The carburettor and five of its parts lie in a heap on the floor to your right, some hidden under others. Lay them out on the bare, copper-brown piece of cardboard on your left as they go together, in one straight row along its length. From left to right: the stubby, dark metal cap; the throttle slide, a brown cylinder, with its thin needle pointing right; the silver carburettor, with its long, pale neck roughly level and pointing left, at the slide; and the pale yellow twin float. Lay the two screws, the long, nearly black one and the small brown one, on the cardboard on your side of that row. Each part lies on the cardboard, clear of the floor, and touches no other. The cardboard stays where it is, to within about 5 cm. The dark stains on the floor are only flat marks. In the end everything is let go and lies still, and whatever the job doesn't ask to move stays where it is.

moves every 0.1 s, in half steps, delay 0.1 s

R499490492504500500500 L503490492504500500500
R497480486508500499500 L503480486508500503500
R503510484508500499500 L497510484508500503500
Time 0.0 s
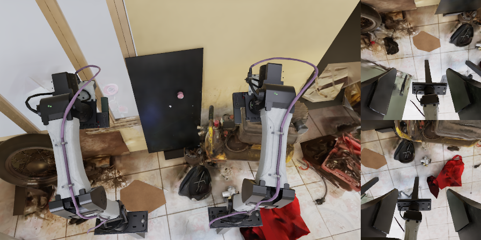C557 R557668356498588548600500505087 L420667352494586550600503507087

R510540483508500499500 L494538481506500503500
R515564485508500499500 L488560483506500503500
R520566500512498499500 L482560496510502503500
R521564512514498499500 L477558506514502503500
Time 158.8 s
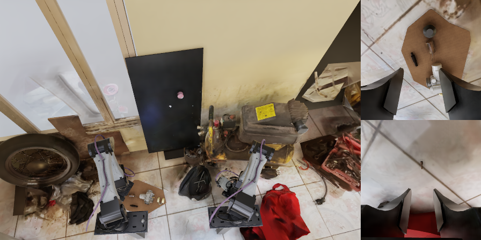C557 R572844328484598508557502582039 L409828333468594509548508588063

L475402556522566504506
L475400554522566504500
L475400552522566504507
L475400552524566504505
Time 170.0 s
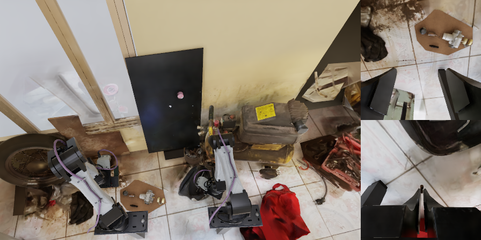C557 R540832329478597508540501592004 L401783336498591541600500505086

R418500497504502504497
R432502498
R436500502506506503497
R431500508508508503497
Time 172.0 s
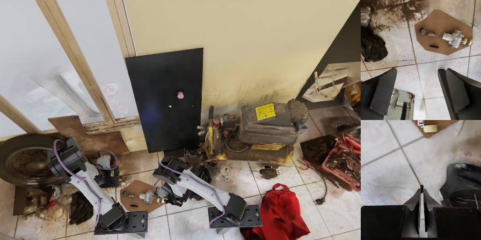C557 R484831319465594503519504598004 L401783336498591541600500505086

R411496506506498501497
R425494505506498501497
R425496503506498501497
R423498503506498499497
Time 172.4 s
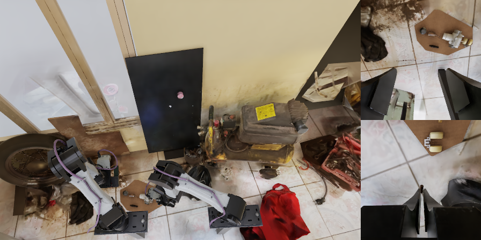C557 R474831318464593502516504599004 L401783336498591541600500505086

R415500502506498499497
R408504498506494499497
R416510492504494496497
R432516494503496494497
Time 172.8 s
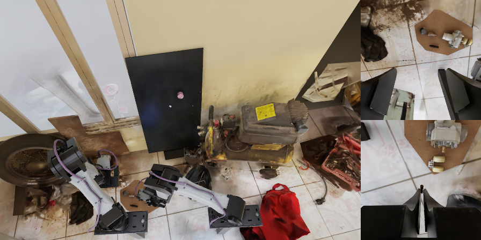C557 R457830317461592500510504599004 L401783336498591541600500505086

R445534489503496492497
R457552482501494488497
R468562479501494486497
R480578480501492488497
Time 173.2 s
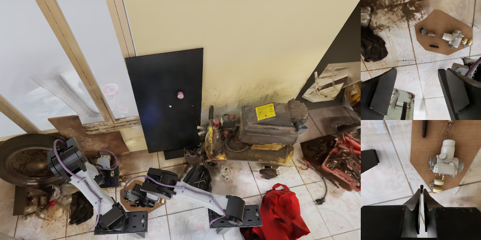C557 R443832316459591499505503600004 L401783336498591541600500505086

R485590487501492490497
R491598493503492492497
R507580495503494492497
R515570491503492492497
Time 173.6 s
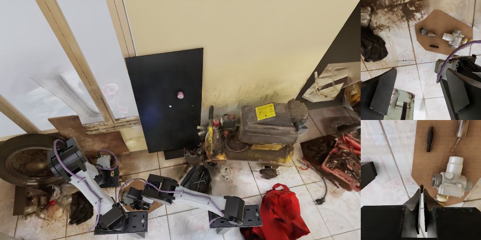C557 R438842315459591498503503600004 L401783336498591541600500505086

R513562493503492494497
R503562494502492498497
R509558493502494496497
R515554489500494496497
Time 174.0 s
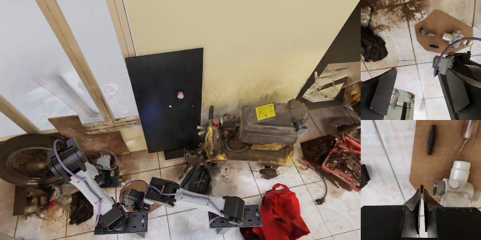C557 R437850315459591498501503600004 L401783336498591541600500505086

R515542489500494496497
R513536491502494496497
R509534493
R507536493
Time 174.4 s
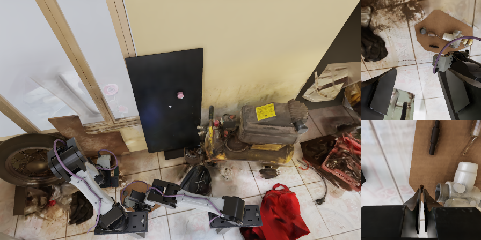C557 R438853315460592497500503600004 L401783336498591541600500505086

R511540493
R517542491
R519536492
R519528492
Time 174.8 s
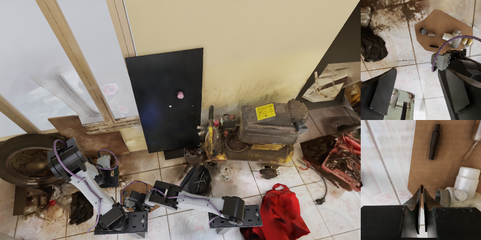C557 R437855315460591497499503600004 L401783336498591541600500505086

R515522493
R509518493
R509518495
R509518495
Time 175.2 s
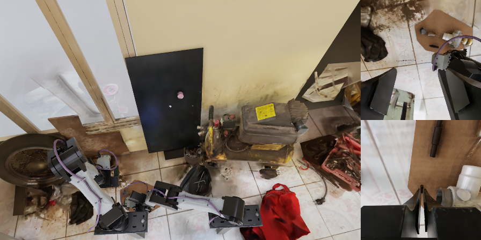C557 R438856315460592497499503600004 L401783336498591541600500505086

R511516495
R512514495
R506506499
hold
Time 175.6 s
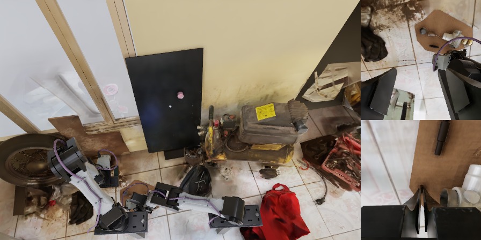C557 R440859314462592496497503600004 L401783336498591541600500505086

R495496506
R495498506
R498498504
R498498504
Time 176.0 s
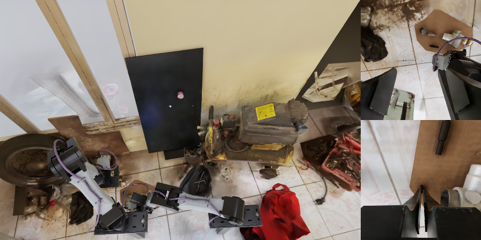C557 R439859314461592496497503600004 L401783336498591541600500505086

hold
hold
R489490505500502502514
R477480508502502504507
R469474511501502506515
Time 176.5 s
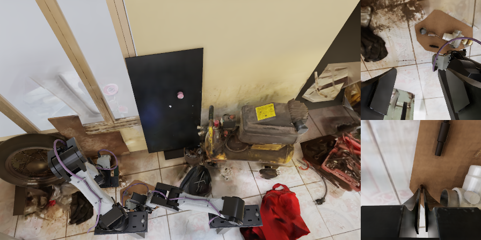C557 R439859314461592497497503600013 L401783336498591541600500505086

R461466513501502508508
R461452513501502508507
R463440511501502508500
R463416511501502508500
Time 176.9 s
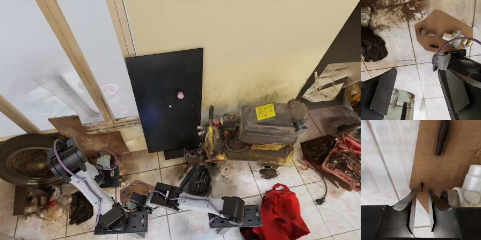C557 R441858313464593496497503600021 L401783336498591541600500505086

R450396516503502512500
R446372521504506518500
R449360526506512521500
R475358530504520518506
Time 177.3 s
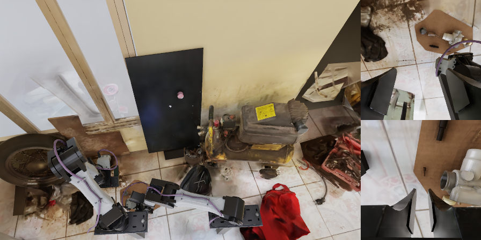C557 R444846313467594496498504600021 L401783336498591541600500505086

R495362536505528516506
R517386538505532516508
R528408545505534516505
R528428547505532516500
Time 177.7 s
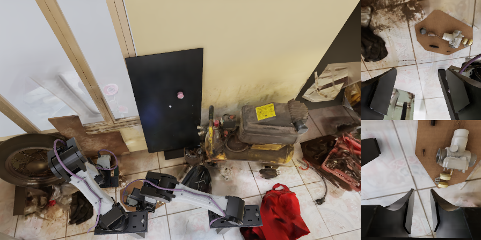C557 R451831314467594500507503600030 L401783336498591541600500505086

R534442547505532514500
R534444547505530514500
R532446547505528516500
R534446551505528516508
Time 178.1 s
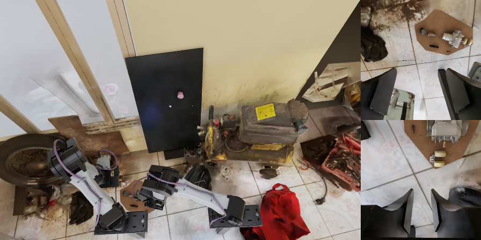C557 R463828316469595503518503598031 L401783336498591541600500505086

R536450551507528517508
R536452551507528517505
R538454550507526517500
R540454550507526517500
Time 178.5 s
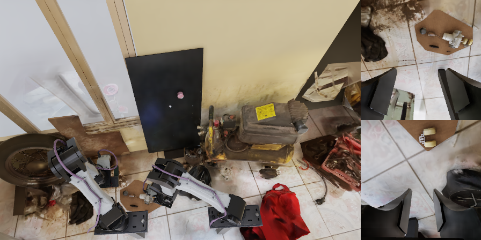C557 R478824320471595506530503595038 L401783336498591541600500505086

R539454552509526515500
R541456552509526515508
R543456552509524515508
R545458552509524515505
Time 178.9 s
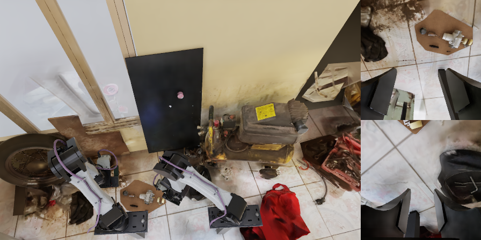C557 R488822324472595510540503592043 L401783336498591541600500505086

R552458551509522513500
R552460549509520513500
R552460549511518511500
R554460551511516511508
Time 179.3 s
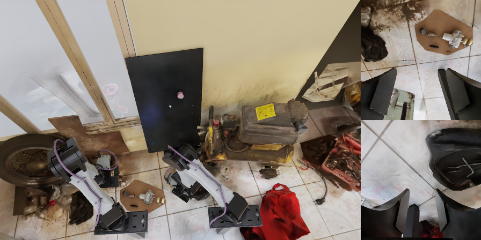C557 R503819329475596514553502585046 L401783336498591541600500505086

R556460549509516511508
R558460549509516511505
R531466539509508513500
R531466537509506511500
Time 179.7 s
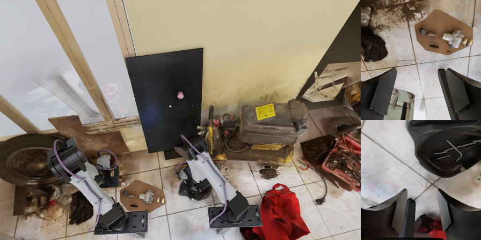C557 R516817333478596518563500578053 L401783336498591541600500505086

R539466536509508511500
R557462537507512511500
R541466534507510509500
R537466535507506509508
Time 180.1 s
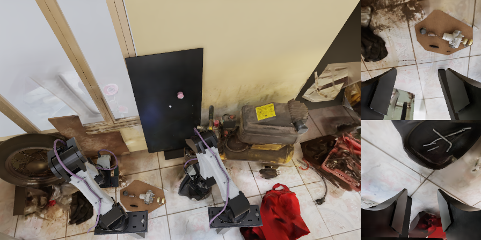C557 R526815336479596520570500572053 L401783336498591541600500505086

R531466535509504509508
R537466530507506509505
R542470526505508507500
R530472521505504507500
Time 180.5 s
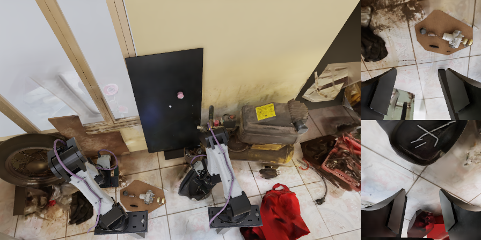C557 R532813340480595523572499569061 L401783336498591541600500505086

R513474513503500506500
R504480500499498506500
R499486488497498506500
R498490482495498506500
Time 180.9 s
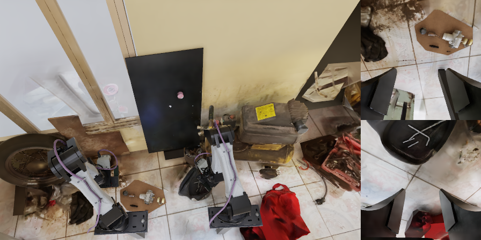C557 R535812342480595525573497569061 L401783336498591541600500505086

R500492478493500505500
R500496474491500505500
R501498470491502505500
R501500468491502505500
R501498468491502505500
R501498468491502505500
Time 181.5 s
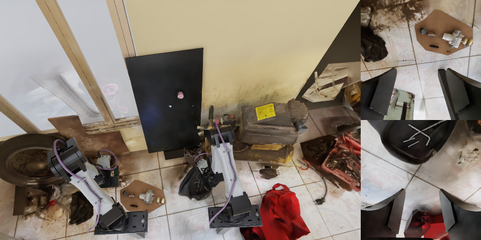C557 R535812342480595524572498569061 L401783336498591541600500505086

R501498468491502505500
R501498468491502505500
R501498468491502505500
R500498476491502505500
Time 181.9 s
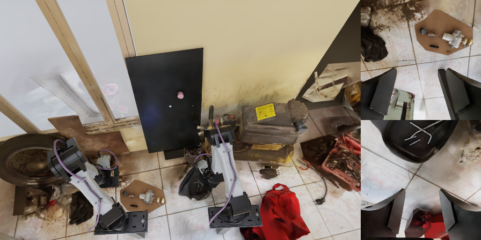C557 R535812339479595522572500569061 L401783336498591541600500505086

R501500488496502504500
hold
hold
hold
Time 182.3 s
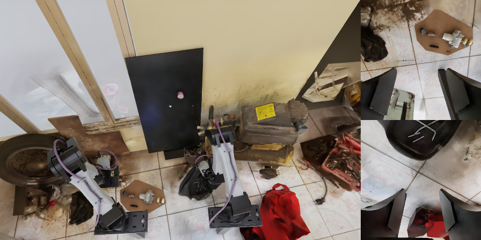C557 R535812338478595521573502569061 L401783336498591541600500505086

hold
hold
hold
hold
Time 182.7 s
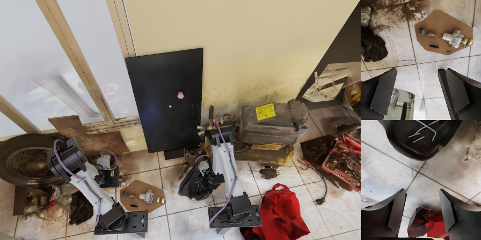C557 R535812338478595521573502569061 L401783336498591541600500505086

hold
hold
hold
hold
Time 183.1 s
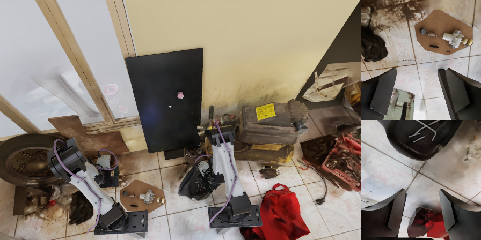C557 R535812338478595521573502569061 L401783336498591541600500505086

hold
hold
hold
hold
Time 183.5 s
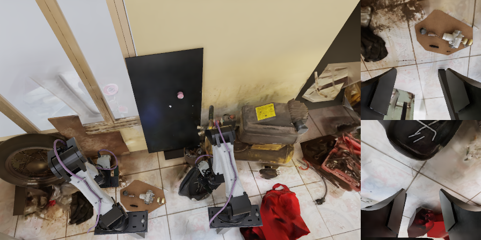C557 R535812338478595521573502569061 L401783336498591541600500505086

done
